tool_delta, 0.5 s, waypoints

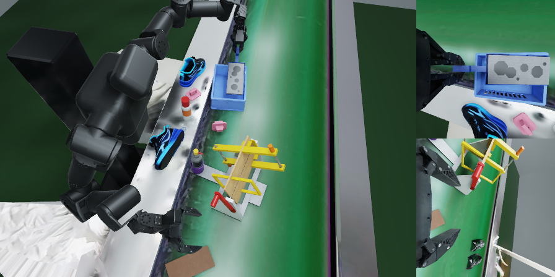R -21 971 180, 82 57 1, 2 -2 -100, 108. L 169 1012 1229, 2 100 9, -100 1 10, 18. Camera 1197, -1 86 52, 100 1 0

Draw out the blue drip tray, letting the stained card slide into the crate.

L437532457498473500482
